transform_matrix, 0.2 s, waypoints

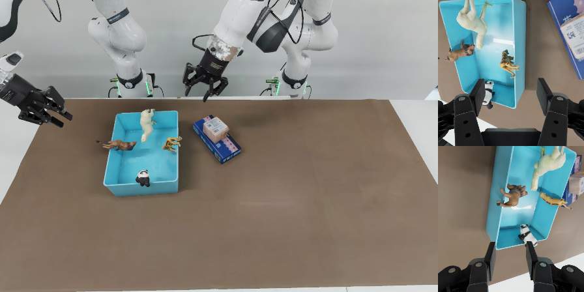R 509 -461 274, 3 55 -83, -24 81 53, 38. L 409 -68 275, 12 -44 -89, -2 89 -45, 62. Camera 1044 -27 873, -59 4 -81, 3 100 3
right matrix: -0.970 -0.242 0.026 0.509 -0.188 0.814 0.550 -0.461 -0.154 0.528 -0.835 0.274; gripper: 0.038
left matrix: -0.993 -0.016 0.119 0.409 -0.067 0.894 -0.442 -0.068 -0.100 -0.447 -0.889 0.275; gripper: 0.062

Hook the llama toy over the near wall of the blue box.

done
